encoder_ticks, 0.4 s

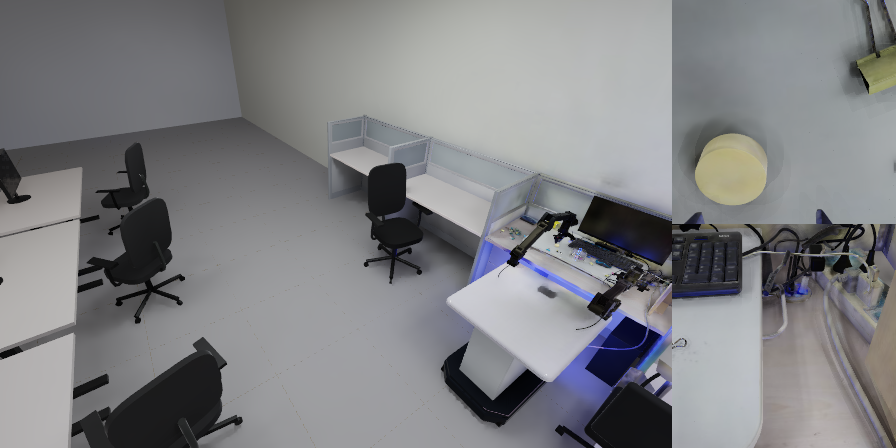R joints -1 16 20 -23 0 0, 239 -312 191, 94 -4 -34, -4 -100 0, 69. L joints -14 129 123 -84 0 82, 430 215 107, -2 1 -100, -100 7 2, 41. Camera -2172 -513 1573, 46 71 -54, 84 -55 0
2033,2225,2280,1788,2045,2050,69,1889,3511,3444,1096,2044,2979,41

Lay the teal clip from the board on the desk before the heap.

2033,2225,2280,1788,2045,2050,70,1873,3324,3192,1158,2033,3583,42
